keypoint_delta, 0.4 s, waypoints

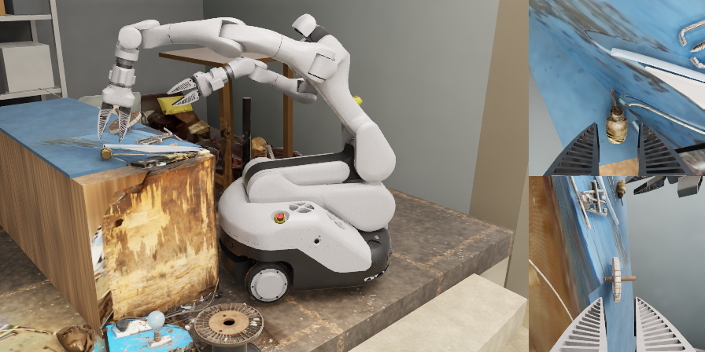R -371 451 2161, -86 34 -38, -31 -94 -13, 42. L -517 493 1739, -26 96 -7, 93 27 25, 57. Base. Camera 1133, 0 34 94, 100 0 0

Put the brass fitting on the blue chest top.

R500500500501504501498496500 L509441503535511511462489490 B500500500
